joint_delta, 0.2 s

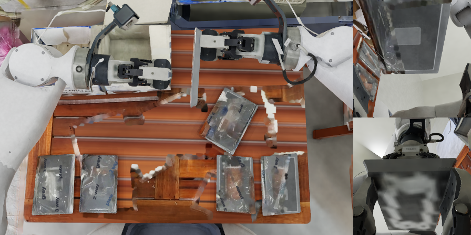R joints -20 -61 -20 -56 76 -46 52, 481 10 250, 0 100 0, 31 0 -95, 70. L joints 67 -68 -62 -64 -29 -32 -77, 423 57 236, 0 -100 0, -32 0 95, 104. Camera 166 31 988, 23 2 -97, 7 -100 0

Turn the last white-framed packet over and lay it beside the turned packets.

R502501500498499500498459 L500500501499501500501501
